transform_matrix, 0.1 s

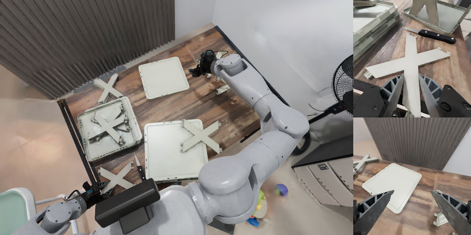R 551 -423 156, 75 27 -61, 35 -94 2, 82. L 197 192 11, 24 -58 -78, -92 -38 0, 31. Camera 45 -84 935, 34 -16 -93, -43 -90 0
right matrix: 0.563 0.349 0.749 0.551 0.227 -0.937 0.266 -0.423 0.794 0.020 -0.607 0.156; gripper: 0.082
left matrix: 0.295 -0.925 0.240 0.197 -0.721 -0.380 -0.579 0.192 0.627 -0.002 -0.779 0.011; gripper: 0.031

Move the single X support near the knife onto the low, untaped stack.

left matrix: 0.292 -0.926 0.240 0.197 -0.720 -0.378 -0.581 0.192 0.629 -0.003 -0.777 0.012; gripper: 0.000
